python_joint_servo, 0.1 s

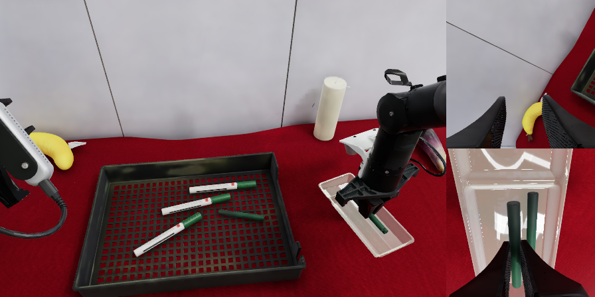R joints 3 117 -69 -4 48 -11, 354 -279 40, -3 0 -100, 33 -94 -1, 8. L joints -10 59 -35 26 1 34, 337 249 312, 92 -18 -34, -38 -47 -79, 34. Camera -16 6 570, 73 -4 -69, -8 -100 -3
right.servo_j([0.055, 2.036, -1.196, -0.062, 0.834, -0.198])
right.gripper.move(0.008)
left.servo_j([-0.179, 1.034, -0.617, 0.445, 0.020, 0.589])
left.gripper.move(0.034)

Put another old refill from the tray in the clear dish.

right.servo_j([0.050, 2.078, -1.175, -0.062, 0.782, -0.199])
right.gripper.move(0.000)
